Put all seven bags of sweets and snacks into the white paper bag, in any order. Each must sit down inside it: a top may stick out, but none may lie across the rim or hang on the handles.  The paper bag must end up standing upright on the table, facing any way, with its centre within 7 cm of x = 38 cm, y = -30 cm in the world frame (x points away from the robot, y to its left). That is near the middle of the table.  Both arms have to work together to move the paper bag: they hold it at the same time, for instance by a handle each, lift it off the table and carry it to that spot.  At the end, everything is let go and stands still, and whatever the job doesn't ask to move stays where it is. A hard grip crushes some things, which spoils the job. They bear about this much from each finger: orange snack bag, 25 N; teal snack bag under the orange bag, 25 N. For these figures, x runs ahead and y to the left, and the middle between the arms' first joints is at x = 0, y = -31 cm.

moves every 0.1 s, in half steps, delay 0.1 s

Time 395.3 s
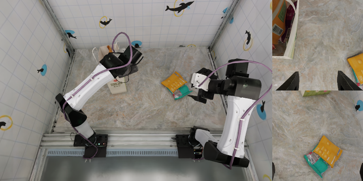C561 R558651341447569550527458587095 L487666379507579561593472526043

L580530505501502468500
L584530508502502465500
L586536509504502463500
L596550506503502461500
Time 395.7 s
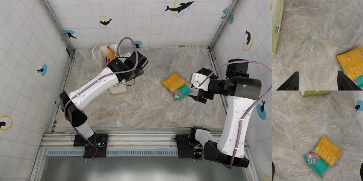C561 R558651341447569550527458587095 L496673379515577561588462527043

L580532505502504465500
L584528508504502463500
L587532507505502460500
L595548504502504459500
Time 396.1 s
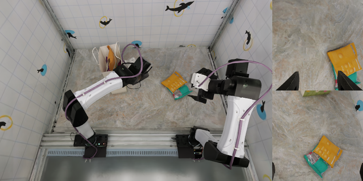C561 R558651341447569550527458587095 L504681379523575562583451528043

L582536502502506465500
L582532504504504463505
L584530504506504457505
L592542501505506454500
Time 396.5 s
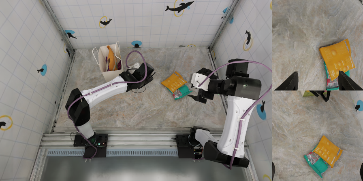C561 R558651341447569550527458587095 L512690379532572562576442529048

L577532500504506463500
L579530501505506460500
L584526502507506455500
L587536499506508453500
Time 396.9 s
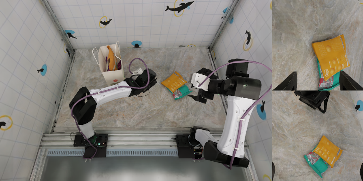C561 R558651341447569550527458587095 L520699379540567563567432529048

L590548495506508453500
L590544495507508449500
L586528497508508450500
L585524495509510448500
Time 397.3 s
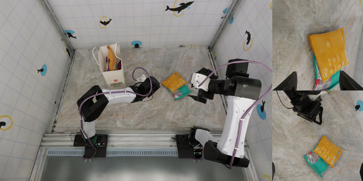C561 R558651341447569550527458587095 L528714378549561562557424530048

L581518494511510447500
L576518492510510450500
L561502491508510459500
L554490491509510461500
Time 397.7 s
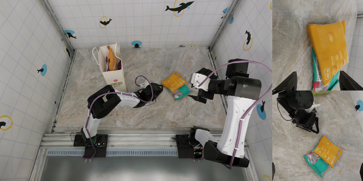C561 R558651341447569550527458587095 L535723378558552563545415528048

L550484492510510462500
L547492489509510467500
L541502485505510473500
L537498485506510475500
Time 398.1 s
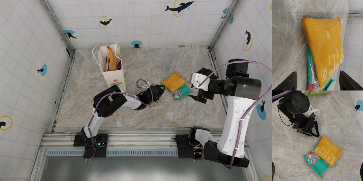C561 R558651341447569550527458587095 L539725379563544564536410526048

L533494486506510476500
L531492487505510479500
L531494485505510479500
L531496485505510479500
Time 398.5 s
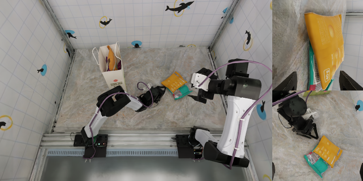C561 R558651341447569550527458587095 L541727379565540565530408526048

L528494484504510482500
L526488484505510485500
L523480487506510487500
L523478487506510487500
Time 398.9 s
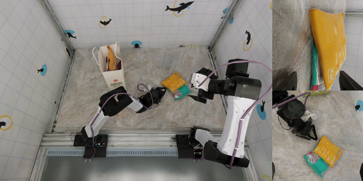C561 R558651341447569550527458587095 L542729378566538565528407525048

L521482488504510488500
L521484488505510490500
L517486489504510492500
L514490491502508495500
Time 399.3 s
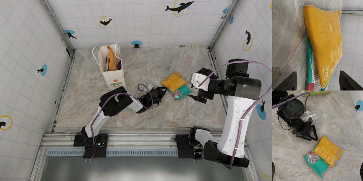C561 R558651341447569550527458587095 L544727377569535564525406524048

L507492495503504497500
L504496499
hold
hold
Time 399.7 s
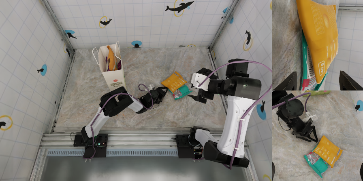C561 R558651341447569550527458587095 L545726377571533563524405523048

hold
hold
hold
L508498493
L518496485
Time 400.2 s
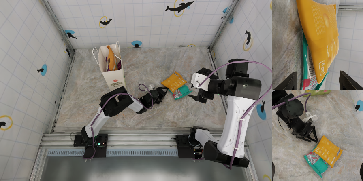C561 R558651341447569550527458587095 L545726376571533563524405522048

L534498500
L542500523
L531502533
L521504535497494503500
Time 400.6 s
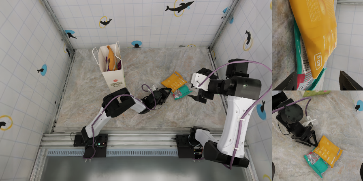C561 R558651341447569550527458587095 L552725376573530561522405520048

L516506533496496506500
L519504534496496506500
L510504528496496506500
L505506526496496506500
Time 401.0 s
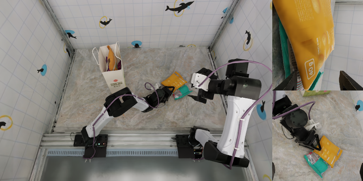C561 R558651341447569550527458587095 L556725378573530561522405520048

L503508526496496506500
L506508530496496506500
L507506531498496505500
L505504532497496503500
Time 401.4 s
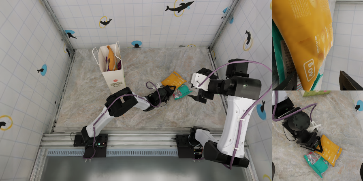C561 R558651341447569550527458587095 L558725379573531561523405520048

L503504531497496503500
L498504529496496506500
L495506523496496506500
L492508520496496506500
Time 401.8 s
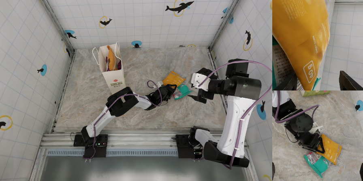C561 R558651341447569550527458587095 L560725381573531561523405520048

L492506520498496505500
L492506520497496503500
L492506520497496503500
L493506517497496503500
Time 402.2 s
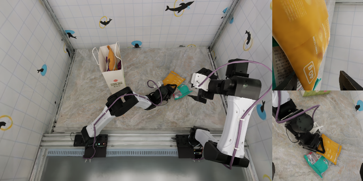C561 R558651341447569550527458587095 L559725382572531562523405521048

L493506511
L497504503
hold
hold
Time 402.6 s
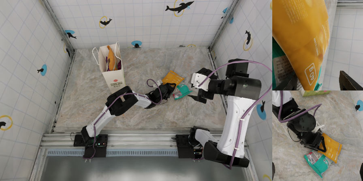C561 R558651341447569550527458587095 L559725383571533562524405522048

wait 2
L502500499500500500494
L502500499500500500494
L502498499500500500488
L502496499499500498488
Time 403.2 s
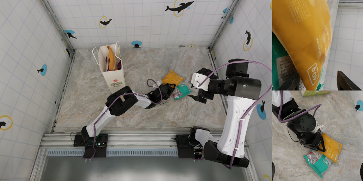C561 R558651341447569550527458587095 L558726383571534562525406522038

L502496499499500498488
L502494499501500497488
L504494499501500497488
L502494499501500497488
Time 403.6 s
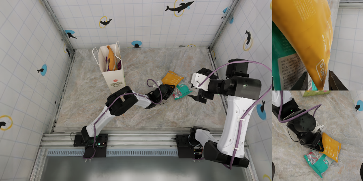C561 R558651341447569550527458587095 L558726383571534562526406523019

L504494499501500497490
L504494499501500497491
L502494499501500497493
L502496499501500497494
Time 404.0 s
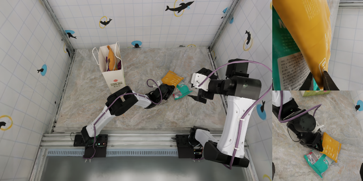C561 R558651341447569550527458587095 L558726383571534562525406523010

L502496499501500497494
L502496499501500497495
L503494501501500497495
L503494501501500497495
